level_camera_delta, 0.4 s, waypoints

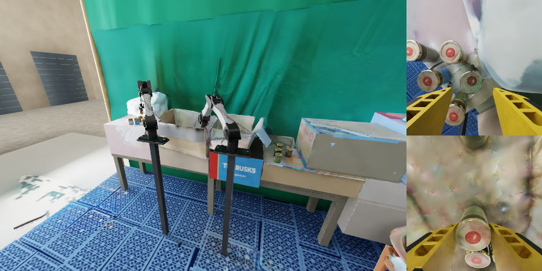R -11 574 1279, -12 98 14, 60 -4 80, 47. L -567 370 1494, -21 93 31, 83 0 55, 64. Camera 767, 0 38 92, 100 0 0

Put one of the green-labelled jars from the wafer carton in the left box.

R494515495496499504489 L500500500501501500499
